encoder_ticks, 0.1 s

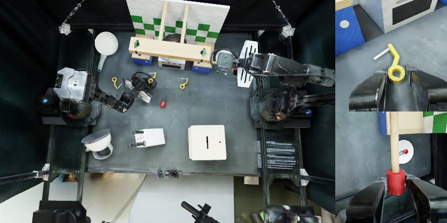R joints -12 -27 20 -19 81 -5, 118 -221 278, 36 18 -91, 93 -12 35, 23. L joints -5 22 56 -64 -60 12, 139 126 13, 72 -55 -43, -60 -80 0, 23. Camera -200 22 1029, 18 1 -98, 2 -100 -1
1917,1737,2280,1835,2975,1991,23,1989,2300,2689,1322,1371,2185,23

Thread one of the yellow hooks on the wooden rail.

1921,1730,2278,1834,2974,1994,0,1985,2201,2694,1268,1405,2273,0
